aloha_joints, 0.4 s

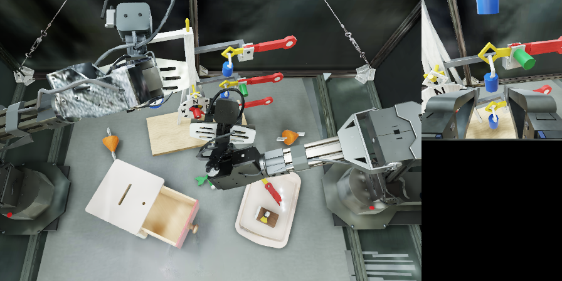R joints 2 17 11 108 -90 -57, 186 -77 198, 96 -10 -27, -11 -99 -4, 33. L joints 1 14 -37 44 112 -78, 142 82 362, 64 10 -76, -12 99 2, 47. Camera -196 -27 821, 42 -2 -91, -2 -100 1
[0.026, 0.252, -0.654, 0.762, 1.953, -1.368, 0.73, 0.043, 0.305, 0.195, 1.885, -1.570, -0.990, 0.51]

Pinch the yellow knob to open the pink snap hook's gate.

[0.034, 0.274, -0.694, 0.807, 1.999, -1.406, 0.75, 0.043, 0.305, 0.195, 1.884, -1.570, -0.990, 0.52]
